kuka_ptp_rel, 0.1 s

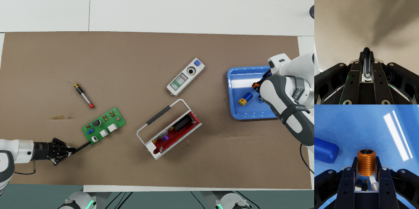R joints -10 23 1 -106 -1 130 -72, 630 -507 34, -1 1 -100, 90 -44 -1, 28. L joints -16 -20 32 -159 -29 118 -92, 307 394 44, -11 -64 -76, 74 46 -49, 13. Camera 440 -9 867, 11 1 -99, 1 -100 0

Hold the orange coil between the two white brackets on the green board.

R: PTP_REL {A1 -0.02, A2 -1.13, A3 0.00, A4 0.98, A5 0.03, A6 -2.12, A7 -0.05}
R: GRIP(0.0)
L: GRIP(0.0)
